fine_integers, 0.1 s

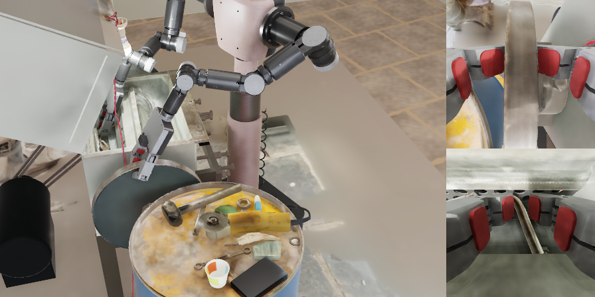R 523 -397 -118, 34 -20 -92, -44 -90 3, 24. L 667 162 72, 44 -21 -87, -41 -91 1, 11. Base. Head -10 60. Camera 1372 1566 1378, -49 -62 -61, -78 62 0
52285,-39662,-11764,28906,-6576,5777,2415,66678,16244,7220,28696,-6119,7437,1112,0,0,0,-1725,10472

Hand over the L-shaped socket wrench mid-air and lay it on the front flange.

52349,-39653,-11811,28906,-6577,5778,2394,66882,16143,7168,28696,-6102,7435,1036,0,0,-1,-1717,10473
